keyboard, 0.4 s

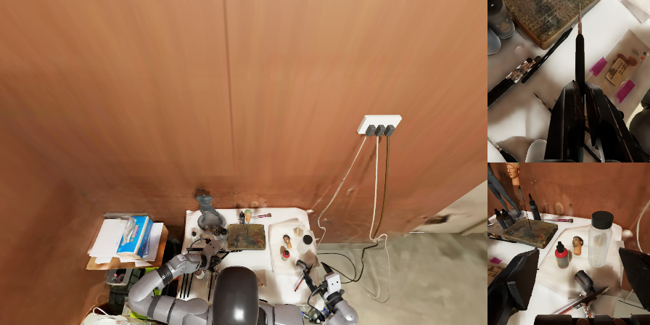R 272 902 223, -36 25 90, 93 6 36, 80. L -110 989 281, 58 77 29, 67 -24 -71, 7. Camera 1087, 0 76 65, 100 0 0

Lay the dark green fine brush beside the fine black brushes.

L> a16 r3 s17 k1 q7 l1 x7
